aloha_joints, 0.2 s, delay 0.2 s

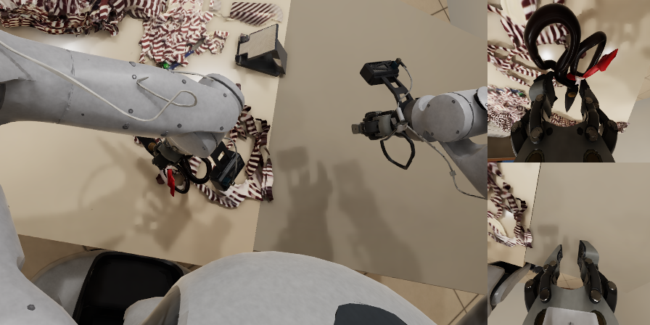R joints 6 -31 -14 -96 -1 13 63, 448 -287 151, 16 9 -98, 43 -90 -1, 30. L joints 14 -60 10 -103 37 -36 -68, 310 91 74, -1 0 -100, -91 42 1, 43. Camera 105 224 861, 26 -33 -91, 15 -91 38
[0.236, -1.043, 0.172, -1.798, 0.653, -0.631, -1.195, 0.35, 0.106, -0.538, -0.253, -1.676, -0.011, 0.224, 1.097, 0.25]

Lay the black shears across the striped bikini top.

[0.199, -1.229, 0.184, -1.614, 0.589, -0.628, -1.193, 0.00, 0.103, -0.537, -0.251, -1.678, -0.012, 0.220, 1.098, 0.25]
